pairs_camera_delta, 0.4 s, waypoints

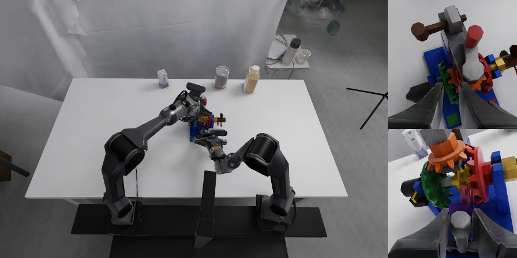R 56 12 1000, -28 -59 75, 92 7 40, 23. L 13 -84 938, 18 0 98, 93 33 -17, 14. Camera 927, 2 -52 -85

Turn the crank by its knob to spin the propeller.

R: position x=-2 y=-2 z=-1 rotation rx=+0.3 ry=-0.2 rz=-0.1 grip=-1 | L: position x=-1 y=-33 z=+14 rotation rx=+1.2 ry=+1.1 rz=+0.0 grip=-1
